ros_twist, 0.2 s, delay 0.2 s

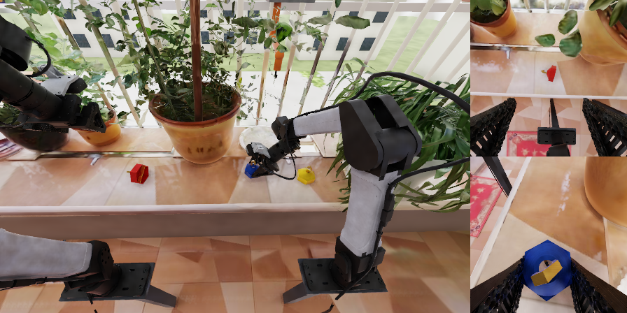R 339 -99 55, -8 69 -72, 99 15 3, 56. L 275 361 304, 44 1 -90, 1 -100 -1, 94. Camera -89 -15 568, 70 -2 -72, -2 -100 1

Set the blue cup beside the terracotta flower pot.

right_twist: {linear: {x: 0.021, y: -0.007, z: -0.022}, angular: {x: -0.07, y: -0.05, z: 0.00}}
right_gripper: {position: 0.015}
left_twist: {linear: {x: 0.000, y: 0.000, z: 0.000}, angular: {x: 0.00, y: 0.00, z: 0.00}}
left_gripper: {position: 0.094}
